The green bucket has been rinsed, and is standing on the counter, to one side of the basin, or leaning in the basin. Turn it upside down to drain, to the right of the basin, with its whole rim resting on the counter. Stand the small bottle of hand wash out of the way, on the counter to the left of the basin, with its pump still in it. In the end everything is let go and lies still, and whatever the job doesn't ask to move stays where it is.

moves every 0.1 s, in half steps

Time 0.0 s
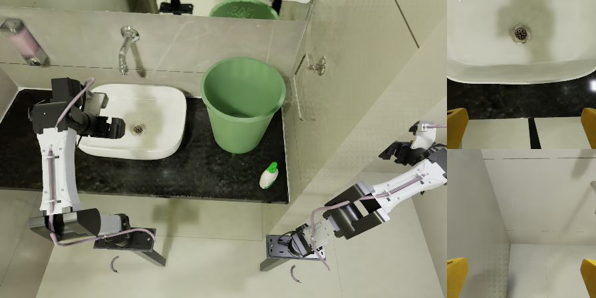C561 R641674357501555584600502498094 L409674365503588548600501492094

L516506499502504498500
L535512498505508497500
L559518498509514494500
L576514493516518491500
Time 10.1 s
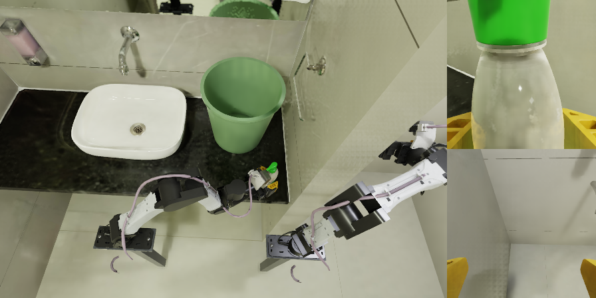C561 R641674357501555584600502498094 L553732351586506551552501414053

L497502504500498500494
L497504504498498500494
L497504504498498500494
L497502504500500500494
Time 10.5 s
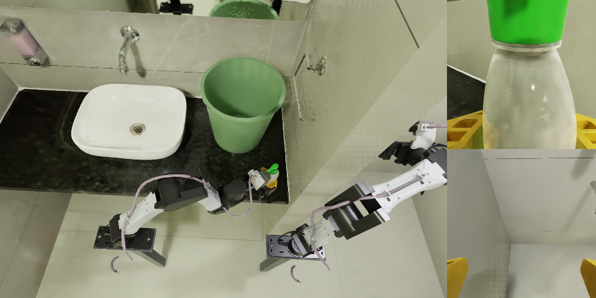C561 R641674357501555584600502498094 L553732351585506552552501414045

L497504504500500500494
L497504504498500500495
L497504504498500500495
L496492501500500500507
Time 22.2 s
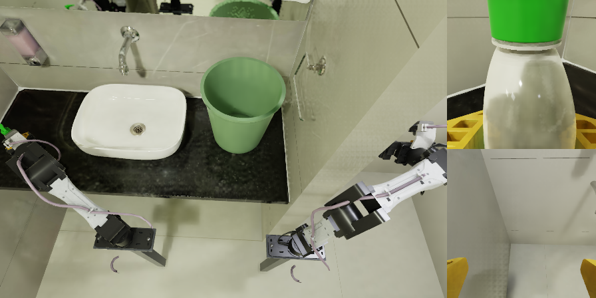C561 R641675357501555584600502498094 L298724385422505562562497578044

L476558500496494499500
L478560500496494497500
L482556501494494497500
L486552502496496497500
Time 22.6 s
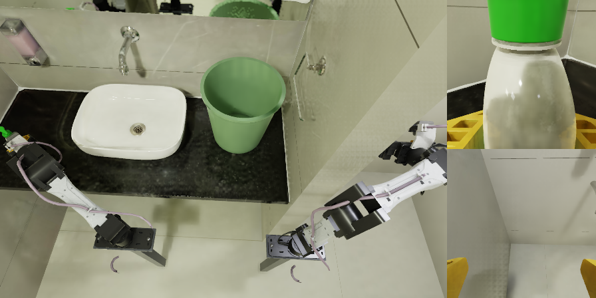C561 R641675357501555584600502498094 L297729385421505561561497579044

L487546502
L487550502
L490554500494498497500
L490554500494498497500
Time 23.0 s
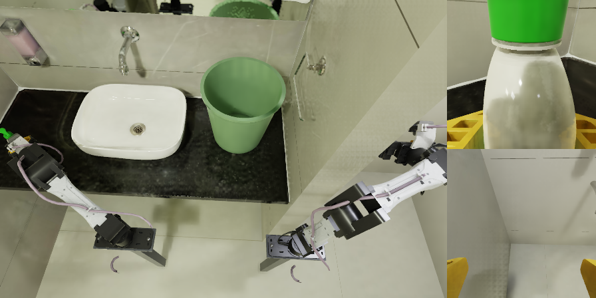C561 R641675357501555584600502498094 L296731385421505561560497580044

L491550503
L491546503
L491542503
L492542501
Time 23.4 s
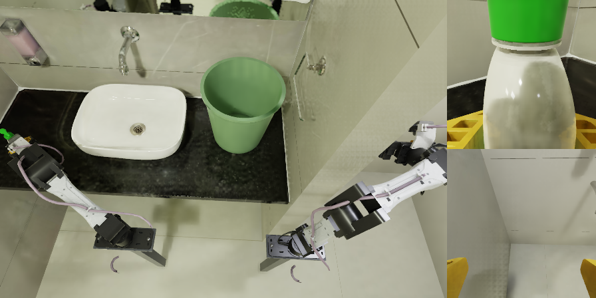C561 R641675357501555584600502498094 L296732385420504560560497580044

L494542501494498497500
L494542501494498497500
L494542501494498497500
L494542501494498497500
L494544501494498497500
L496542499495498495500
L500542498493498493500
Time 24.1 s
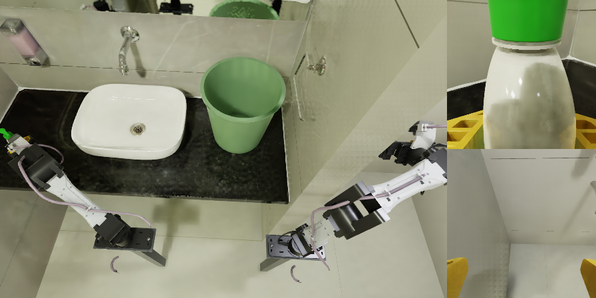C561 R641675357501555584600502498094 L295732386420502560560497580044

L501542496493498493500
L501542496493498493500
L501542496493498493500
L501542496493498493500
L501542496493498493500
L503540496493498493500
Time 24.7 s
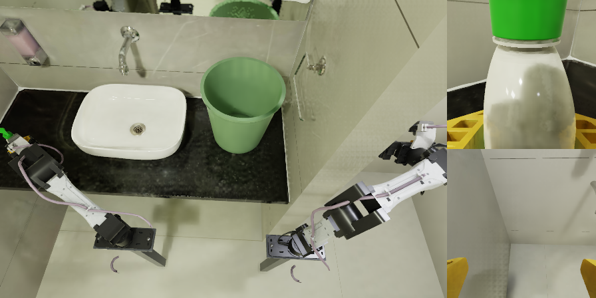C561 R641675357501555584600502498094 L294732386420502560560497580044

L503540494493498493500
L505538495493498493500
L505538495493498493500
L505538493493498493500
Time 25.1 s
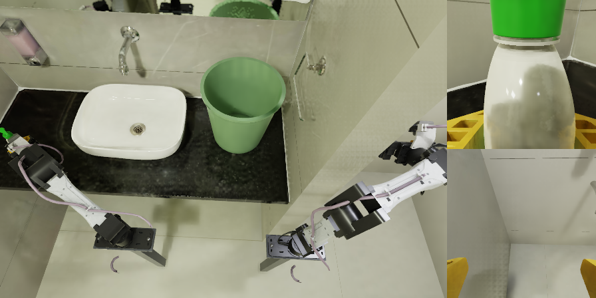C561 R641675357501555584600502498094 L294732386420501560560497580044

L505538493493498493529
L505538493493498493529
L507526495495500495515
L504494499
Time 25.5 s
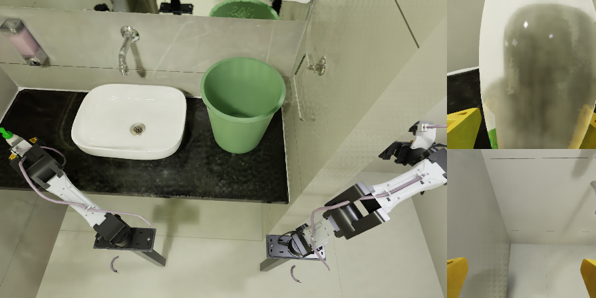C561 R641675357501555584600502498094 L295739385420507559559497581072

L504486501
L504486501
L514476492
L525464486
L539446474
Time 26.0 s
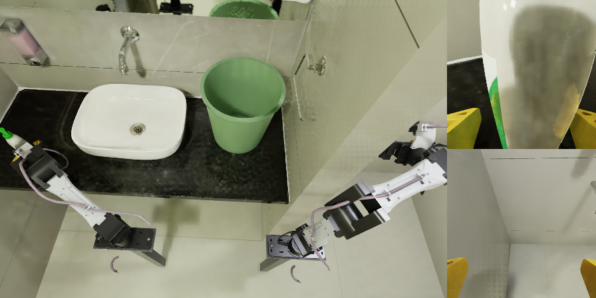C561 R641675357501555584600502498094 L298742383420512559559498581072

L544416471507502507500
L553408465510506504500
L560406462512510500500
L561410462513514496500
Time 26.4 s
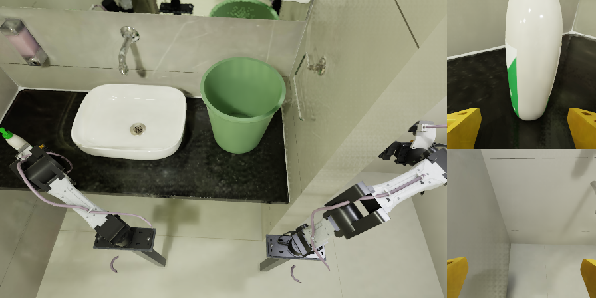C561 R641675357501555584600502498094 L307738375420516558559497581072

L562416472516518491500
L560426484517522487500
L554432493517524487500
L538440503516520493500
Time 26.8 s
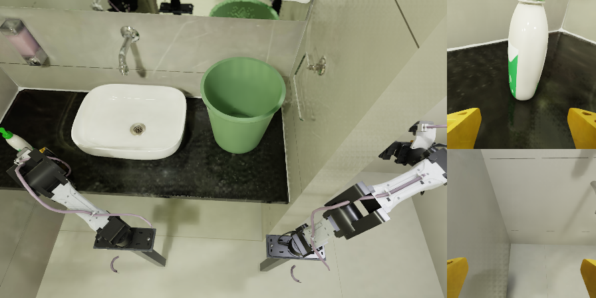C561 R641675357501555584600502498094 L314733370426522563563489577072

L533440506515518495500
L535444508515516497500
L534442504515514497500
L530442505514514498500
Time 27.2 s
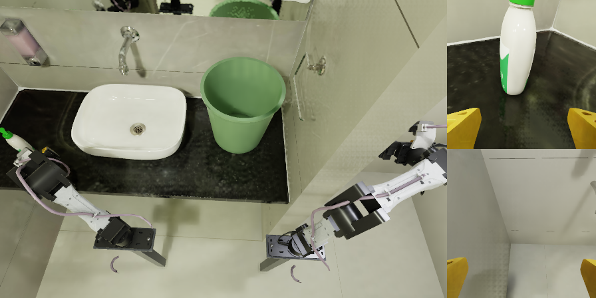C561 R641675357501555584600502498094 L318731369430524567565484574072

L528444505513512498500
L526446504513512498500
L528446505513512498500
L526448504513512498500
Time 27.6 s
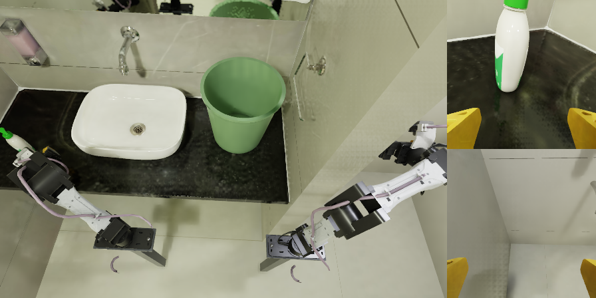C561 R641675357501555584600502498094 L321730369433526569567481572072

L522452504512510500500
L515454505510508502500
L513458504510508504500
L511456506510506504500
